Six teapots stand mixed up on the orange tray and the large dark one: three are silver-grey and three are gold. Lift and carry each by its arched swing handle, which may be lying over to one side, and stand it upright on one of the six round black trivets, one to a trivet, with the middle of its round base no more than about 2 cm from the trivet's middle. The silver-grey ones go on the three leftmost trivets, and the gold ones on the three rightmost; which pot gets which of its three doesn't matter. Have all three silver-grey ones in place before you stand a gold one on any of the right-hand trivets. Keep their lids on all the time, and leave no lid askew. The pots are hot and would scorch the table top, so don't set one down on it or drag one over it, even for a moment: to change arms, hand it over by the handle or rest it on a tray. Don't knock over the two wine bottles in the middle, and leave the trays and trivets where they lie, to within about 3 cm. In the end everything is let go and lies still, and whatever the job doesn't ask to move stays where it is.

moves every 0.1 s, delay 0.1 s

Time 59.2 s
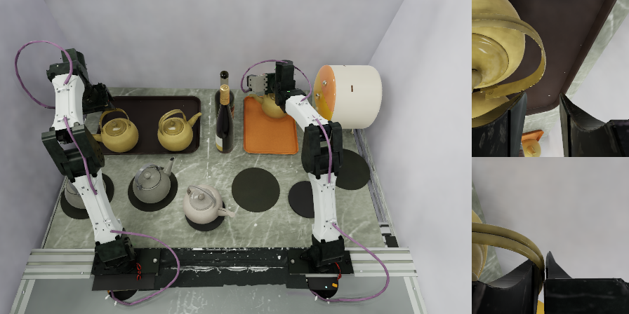C559 R551693465487541590492409540005 L394695421492594532470467590032

L497500499
hold
hold
L502499500
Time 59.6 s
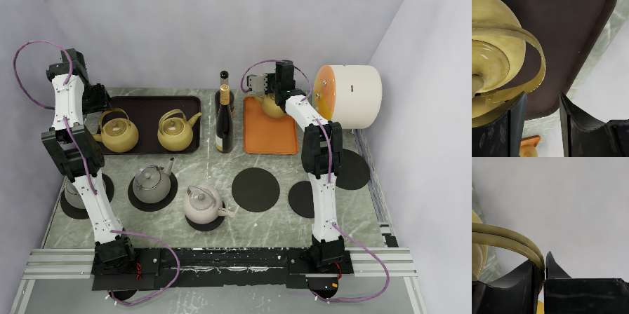C559 R551693465487541590492409540005 L392696421489594531469467589032

L502499500
L502499500
L502499500
L502499500
L502499500
L502499500
R500499498501500501495 L502502501500501499495
R500498497503500501495 L501504503500501499495
R500497496505500501495 L500507504
R500496496507500501495 L500511506
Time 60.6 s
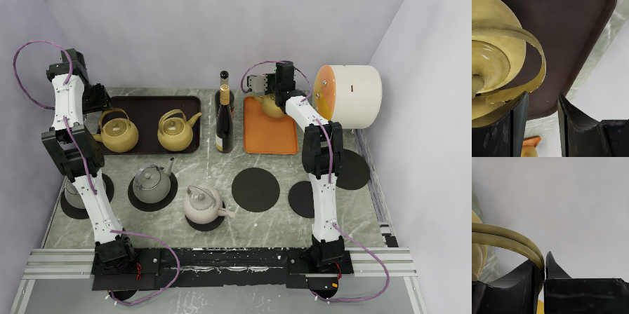C559 R551693464487539591493408538005 L392696421489594531469467589028

R500495495509500502495 L499515507
R499495495511500502495 L498519509
R499494494512500502495 L498522511
R498495494513500503495 L497525511
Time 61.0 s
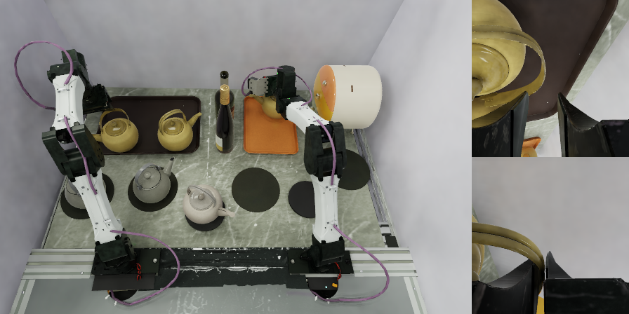C559 R552691462486530595494404529005 L392697422489594531469467589028

R498493492515500503495 L497526511
R499492491517500503495 L497526511
R500489491516500504495 L497524511
R501487492516500504495 L497523510
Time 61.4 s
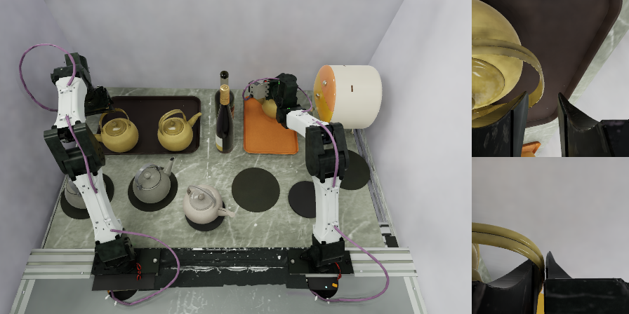C559 R552690460486515598495401514005 L391702424489595530469468589028

R501481494512500503495 L498521509
R501476495510499503495 L498520508
R501470497507499503495 L498518507
R501465498506499502495 L499516506
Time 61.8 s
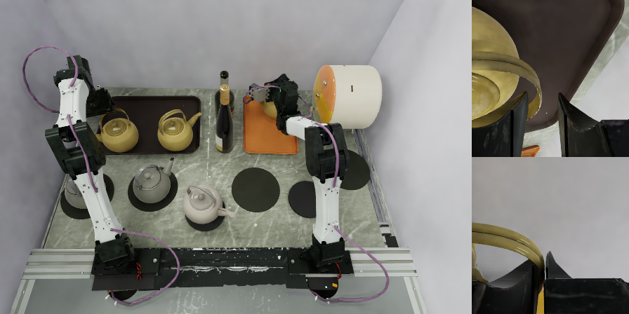C559 R552689458486508599496400508005 L391705425489594531469467589028

R500460499506499502495 L499515505
R501458499506499502495 L499514505
R501454500508498503495 L499513504
R502451500509498503495 L499513504
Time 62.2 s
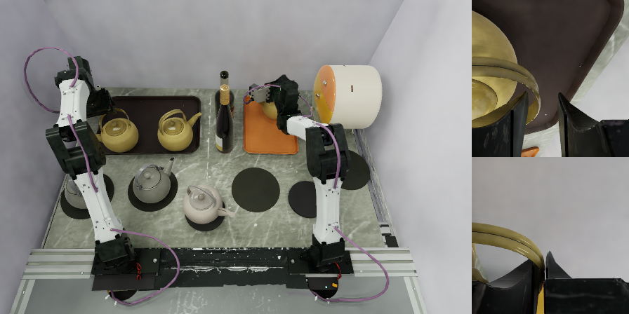C559 R552689457485512598496401512005 L391706426489594531469467589028

R502447501510499503495 L500512503
R502445501511499503495 L499511503
R501441501512499503495 L500511503
R501440502513499503495 L500510503
